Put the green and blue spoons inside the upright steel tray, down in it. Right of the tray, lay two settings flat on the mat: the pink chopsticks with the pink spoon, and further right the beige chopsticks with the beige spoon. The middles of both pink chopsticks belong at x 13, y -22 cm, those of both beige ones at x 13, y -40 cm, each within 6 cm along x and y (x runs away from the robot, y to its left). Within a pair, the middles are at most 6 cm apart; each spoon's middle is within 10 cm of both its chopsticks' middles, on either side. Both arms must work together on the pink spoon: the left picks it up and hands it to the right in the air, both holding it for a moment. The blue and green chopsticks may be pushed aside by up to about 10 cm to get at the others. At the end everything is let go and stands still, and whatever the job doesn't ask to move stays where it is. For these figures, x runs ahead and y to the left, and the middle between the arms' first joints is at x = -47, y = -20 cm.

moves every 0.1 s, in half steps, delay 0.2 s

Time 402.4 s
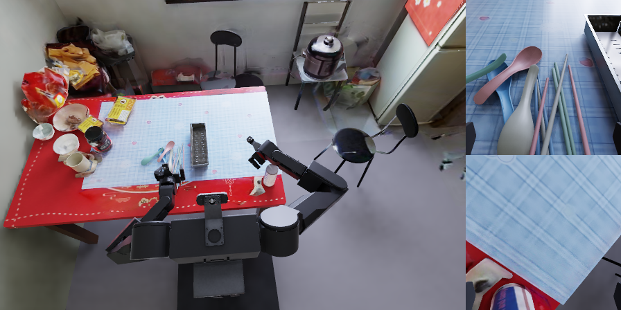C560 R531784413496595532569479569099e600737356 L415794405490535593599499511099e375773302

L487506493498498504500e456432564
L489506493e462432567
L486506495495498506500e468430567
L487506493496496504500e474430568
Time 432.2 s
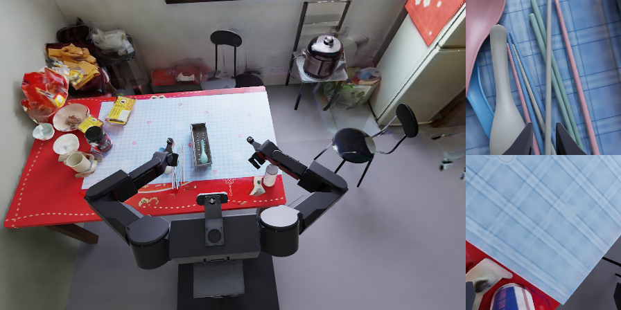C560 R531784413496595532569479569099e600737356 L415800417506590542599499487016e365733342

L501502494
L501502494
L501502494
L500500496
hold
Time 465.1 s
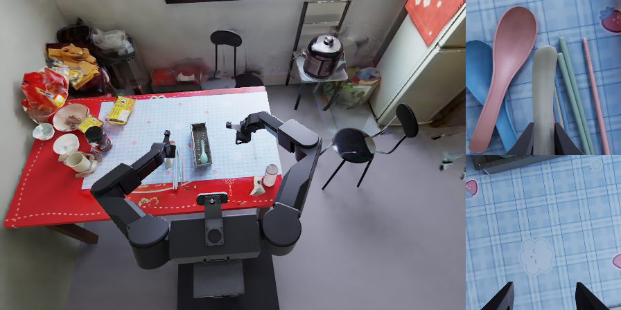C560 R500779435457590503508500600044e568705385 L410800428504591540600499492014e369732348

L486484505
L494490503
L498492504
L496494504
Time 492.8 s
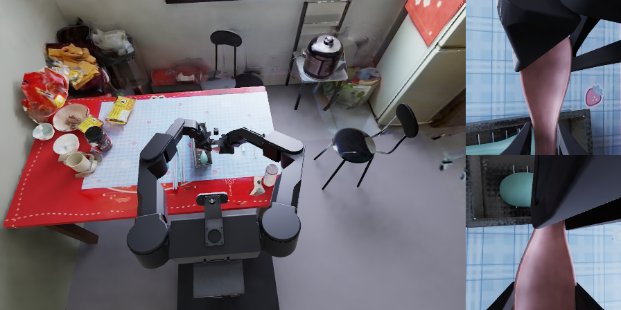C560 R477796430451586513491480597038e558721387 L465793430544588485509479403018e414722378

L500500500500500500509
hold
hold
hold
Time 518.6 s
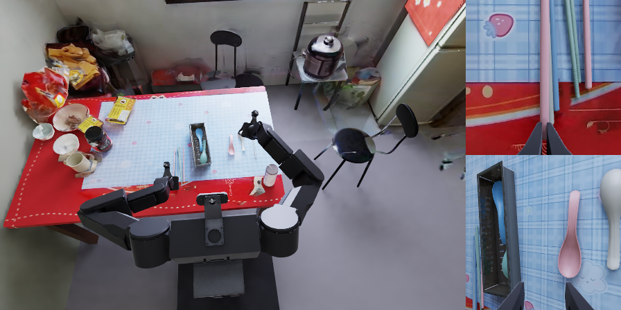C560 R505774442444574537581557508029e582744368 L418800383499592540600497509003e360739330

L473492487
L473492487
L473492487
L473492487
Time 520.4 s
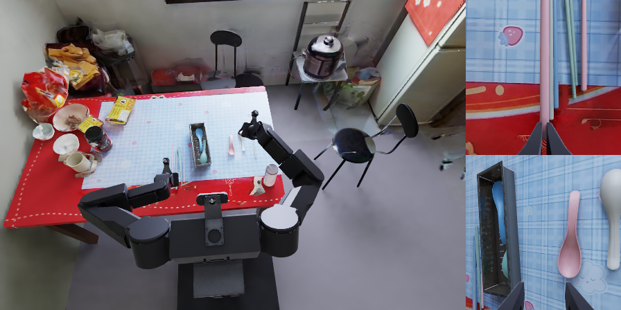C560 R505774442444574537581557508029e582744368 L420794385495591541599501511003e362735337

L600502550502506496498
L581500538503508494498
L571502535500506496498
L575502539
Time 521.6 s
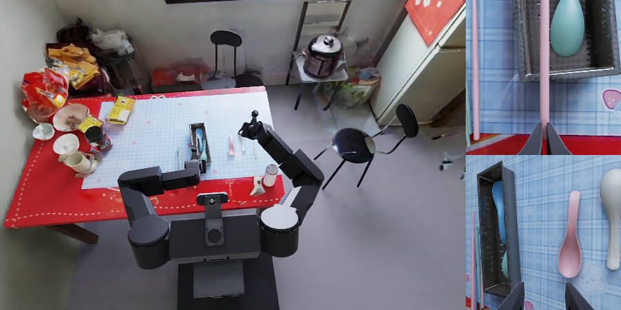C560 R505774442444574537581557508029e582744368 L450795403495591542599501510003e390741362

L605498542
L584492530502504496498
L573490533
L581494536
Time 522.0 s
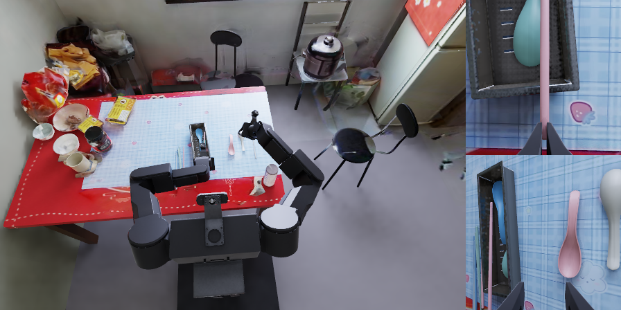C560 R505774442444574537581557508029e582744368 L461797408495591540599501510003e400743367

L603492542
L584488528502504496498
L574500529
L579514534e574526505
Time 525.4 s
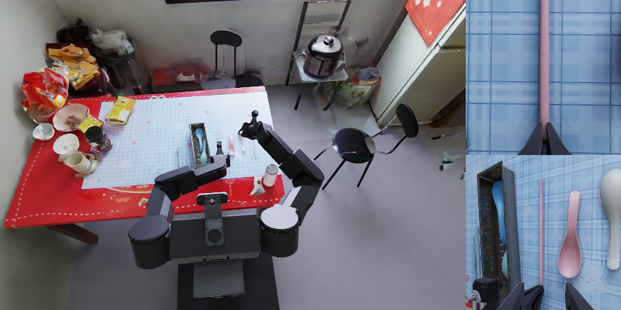C560 R505774442444574537581557508029e582744368 L477814421495590542599501510005e421755366

L535504489
L535504489
L535504489
L535504489
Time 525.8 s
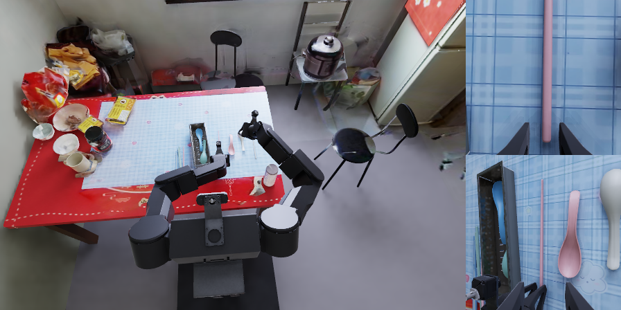C560 R505774442444574537581557508029e582744368 L477814422494590542599501511021e421755366

L531496493
L525490494
L522478496
L520466498
L518426498
L514386503
L496394496508506497496
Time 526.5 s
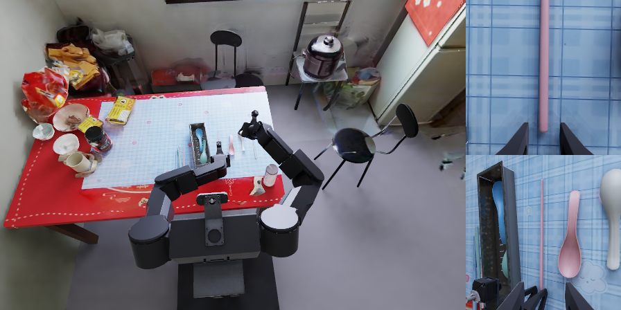C560 R505774442444574537581557508029e582744368 L478813420495592539599501511022e421754367

L460440474508504499500
L436484454
L434500450
L444494453
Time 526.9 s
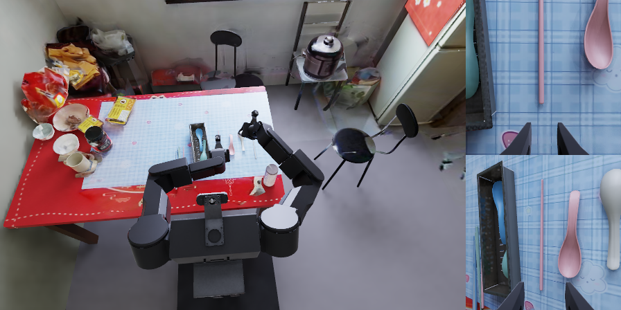C560 R505774442444574537581557508029e582744368 L476795417497591542600499510018e415744371

L443500446498500500500
L455504462
L457502464e456514474
L450500457e447516465
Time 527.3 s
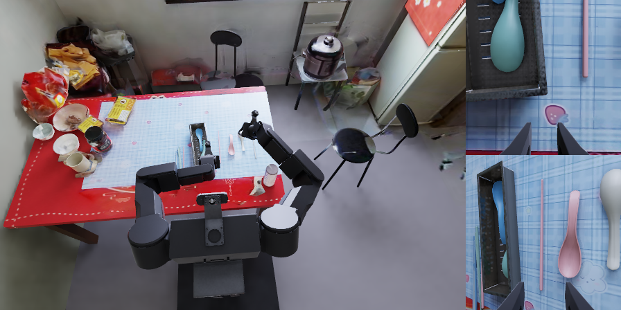C560 R505774442444574537581557508029e582744368 L465795409496591542599499510018e403745367

L435510442
L451502463
L457494468
L452496459
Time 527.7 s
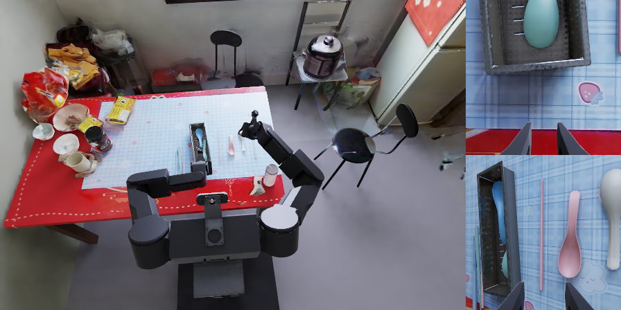C560 R505774442444574537581557508029e582744368 L456796401496591541599500510018e394747361

L433502447
L451502461
L457498464500498500500
L454496459e453510449
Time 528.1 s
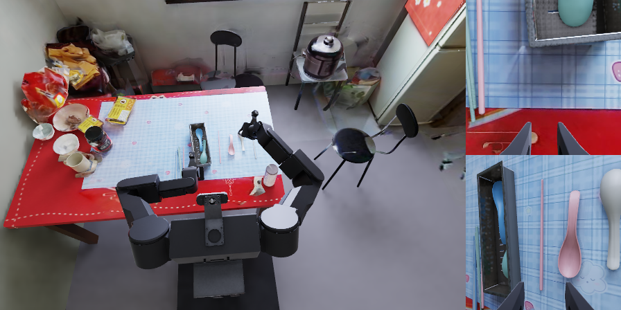C560 R505774442444574537581557508029e582744368 L446797393496591541599500510018e385747354

L433500447e438512430
L450506457496496498500
L457494468
L453492463
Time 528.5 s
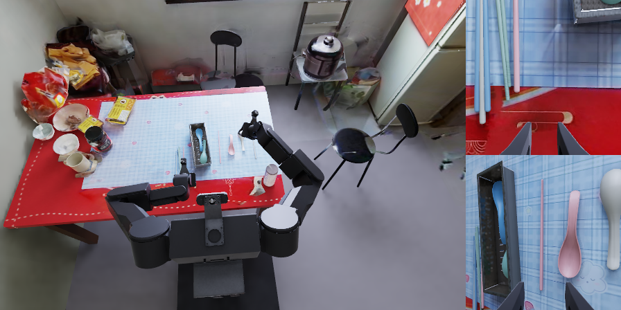C560 R505774442444574537581557508029e582744368 L437798385495591541599501511018e376749345

L432496451
L449498463
L463516486
L472532501
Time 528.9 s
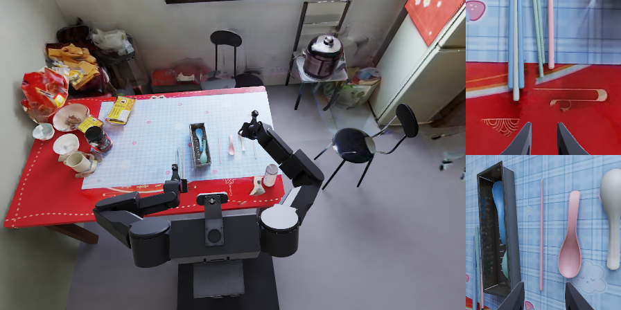C560 R505774442444574537581557508029e582744368 L428798377495591541599500511018e368750334

L459540492498492502500e487526441
L463536505498492504500e496522461
L478528518500494502500
L484524519500494502500
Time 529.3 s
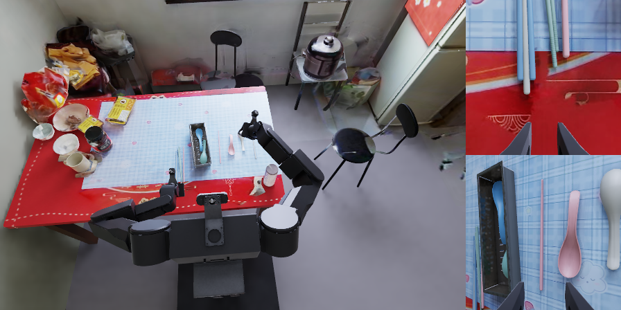C560 R505774442444574537581557508029e582744368 L425804376498591542600498509018e365753324

L493520515
L499518510
L499510510
L503508510
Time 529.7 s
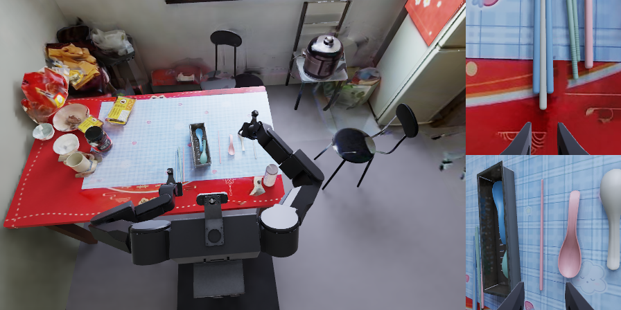C560 R505774442444574537581557508029e582744368 L421808378495591542599501512018e365754322

L507512511
L507516511
L511516511
L513508511
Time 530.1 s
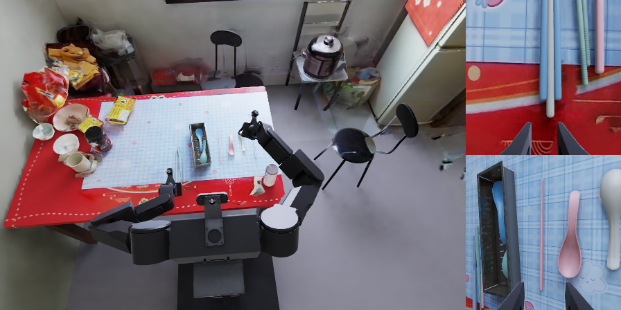C560 R505774442444574537581557508029e582744368 L419810379494591542599502512018e364755321

L519502508
L521500508
L521500508
L521500508
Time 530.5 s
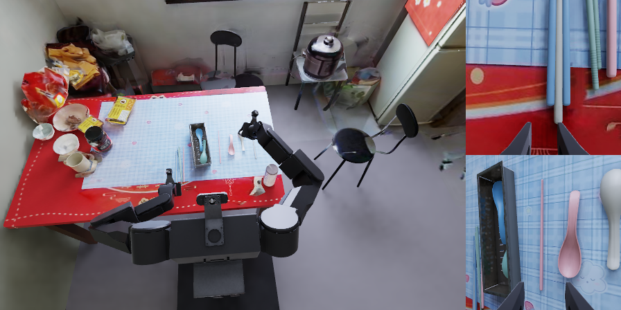C560 R505774442444574537581557508029e582744368 L418812380493591542599502513018e365755320

L521500508
L516500505
L508500503
hold
hold
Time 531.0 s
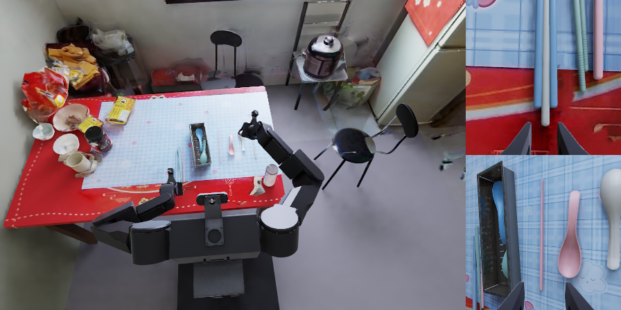C560 R505774442444574537581557508029e582744368 L421812380494591542599500512018e366756321

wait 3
L502502502
L504506502
L504508504
L502510502
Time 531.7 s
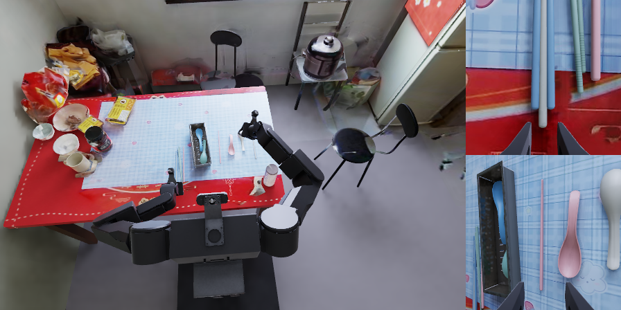C560 R505774442444574537581557508029e582744368 L421812381495591542599500513018e366757321

L498510502
L498510502
L500510502
L500508502
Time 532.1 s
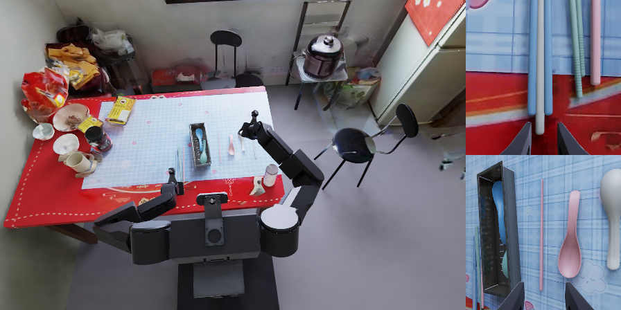C560 R505774442444574537581557508029e582744368 L421813382495591542599500512018e367758321

L500506500
L496504500
L496504498500500500482
L496504498500500502482
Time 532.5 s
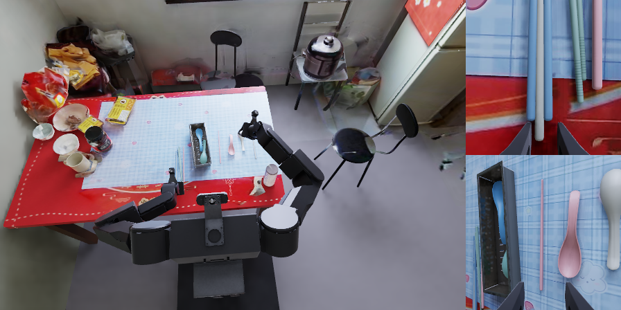C560 R505774442444574537581557508029e582744368 L421814382495590542599500512018e367758321

L498504496
L498504496
hold
hold
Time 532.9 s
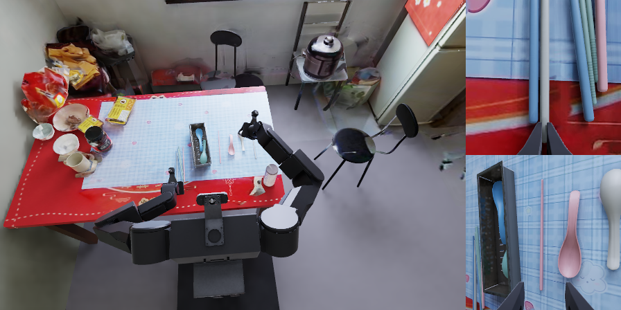C560 R505774442444574537581557508029e582744368 L421814383495590543599500513003e367758321

L492496499
L486488501
L484474502
L484464500
L488440501
L486414503
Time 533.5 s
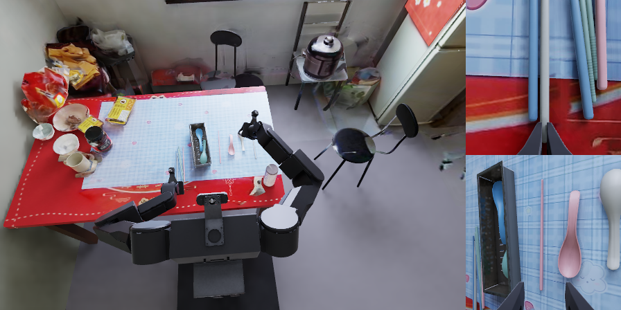C560 R505774442444574537581557508029e582744368 L422813382496591540599499513003e366757323

L479398506506502503497
L476400504506502505497
L476438500506502505497
L480472498
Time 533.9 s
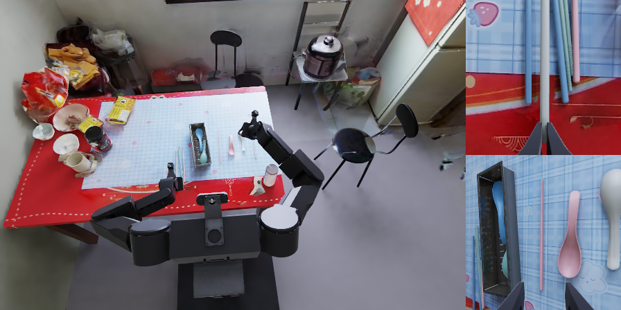C560 R505774442444574537581557508029e582744368 L423800382497592539599498512003e365752327

L475492492
L475494492
L475494492
L475494492
L482496494
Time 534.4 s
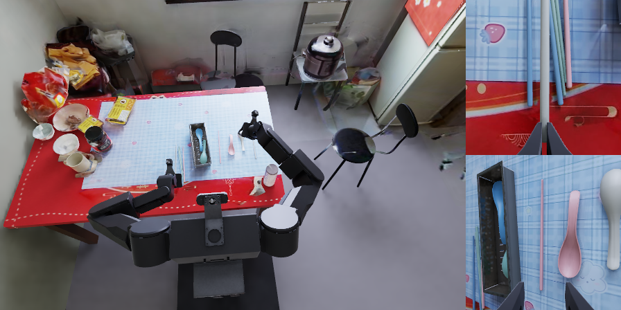C560 R505774442444574537581557508029e582744368 L423794384497591542599498511003e364748329

L492498497
L496498500
L496498500
hold
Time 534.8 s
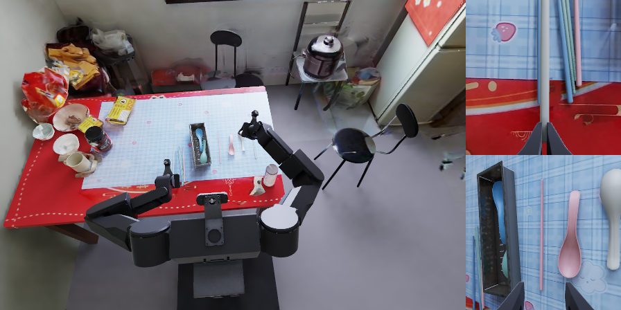C560 R505774442444574537581557508029e582744368 L420794383496591542599499512003e362746327

hold
L522496518501500488497
L549492537502500474497
L550490541506498474497
L564494546505498472497
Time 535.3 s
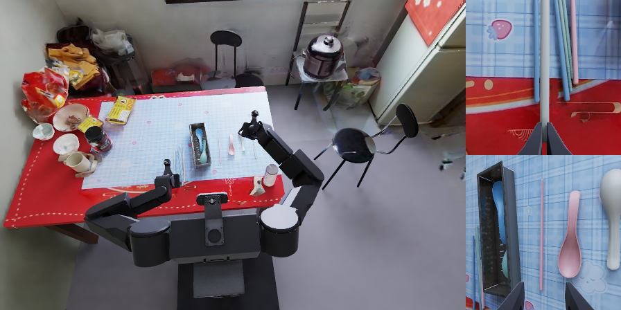C560 R505774442444574537581557508029e582744368 L421793383500591541599495511003e362747327

L584498548503502466497
L572496547505500470497
L568496545503500470497
L574494549503500466497
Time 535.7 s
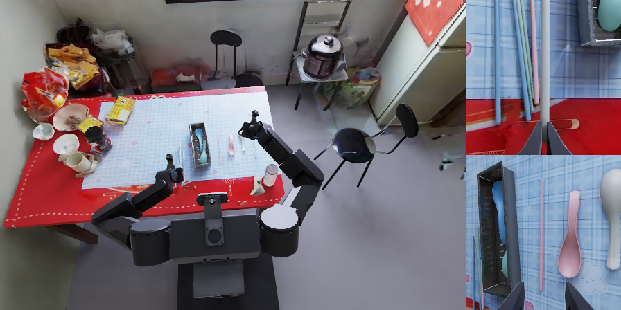C560 R505774442444574537581557508029e582744368 L430792391515588544597478511003e366753326

L568494545503498472497
L570496543501500472497
L578494547501500466497
L568496543503498470497
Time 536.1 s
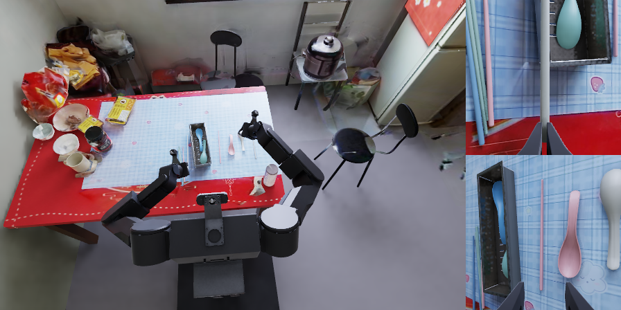C560 R505774442444574537581557508029e582744368 L439790398530584546592462509003e372760327

R470502501 L567496536501500472497
R440504502 L567496540501500470497
R421504503 L570492545501500470497
R409502502 L572496541499500468497
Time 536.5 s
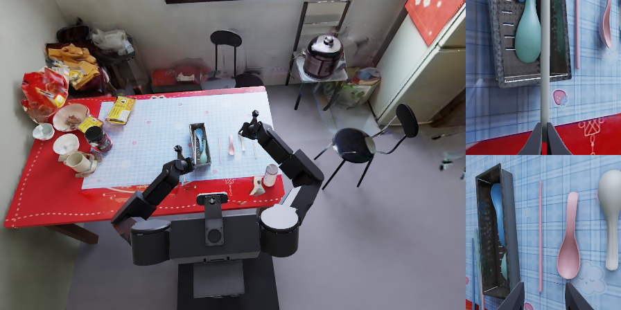C560 R504774443445574538582557506029e581744369 L448789405545576548584446507003e379767328

R425498511 L570494543501500468498
R432494514 L569498541499498470497
R433500510 L569496539499500470497
R443502511 L565496534499500472497
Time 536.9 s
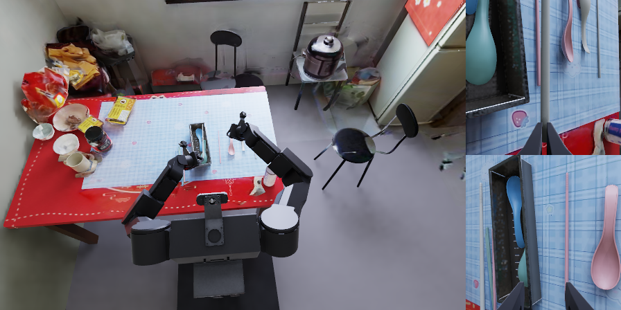C560 R488776442444574536581558507029e570747374 L458787413558565549573432505003e387772330

R453502512 L558498529498498476497
R463498513 L554498523498500480497
R473496512 L546498518498500484497e535512513
R481500512 L537496512499500488497
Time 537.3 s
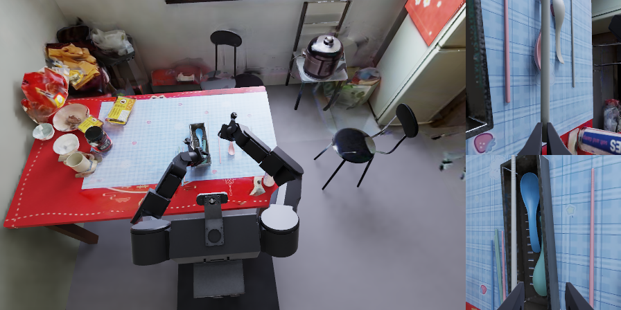C560 R477778443443574536581558507029e562748377 L466786419567555550562421504003e394776332

R485502515 L529494507501502494497
R487504515 L530494503499502494497
R487502513 L530494503499502494497
R487502513 L530494503499502494497
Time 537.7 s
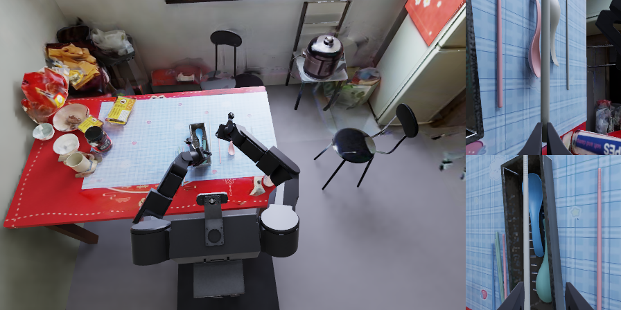C560 R475780444444574536581558507029e559748378 L467787420568554550560420505003e395776333

R485502513 L530494503499502494497
R487500511 L524494502
R491496509 L512498501
R495492508 L504500502
